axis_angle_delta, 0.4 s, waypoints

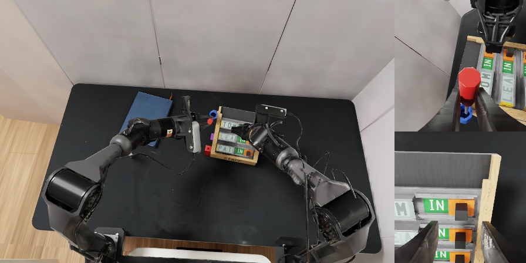R 387 -162 151, 49 -7 -87, -14 -99 0, 40. L 380 -1 234, 39 -84 -38, -82 -13 -56, 14. Camera -15 18 1012, 41 2 -91, 5 -100 1

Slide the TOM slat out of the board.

right position: 1.1 -0.4 -1.2; rotation: -0.34 -0.58 -0.74 1.0; gripper: 2.3
left position: 0.7 -0.2 -0.7; rotation: -0.89 0.38 0.25 0.1; gripper: 0.0
